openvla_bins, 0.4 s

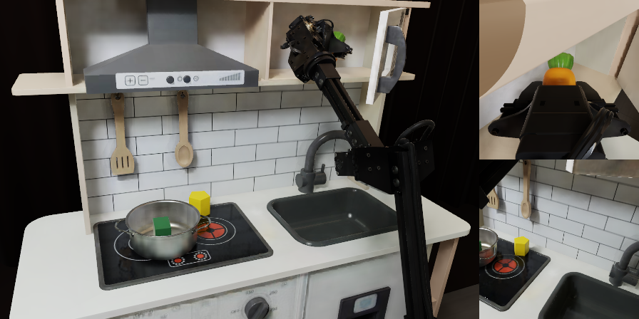R 171 -204 763, 48 -7 88, 87 20 -46, 36. Camera 394, 4 -93 -37

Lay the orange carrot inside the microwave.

126 129 126 128 129 129 255
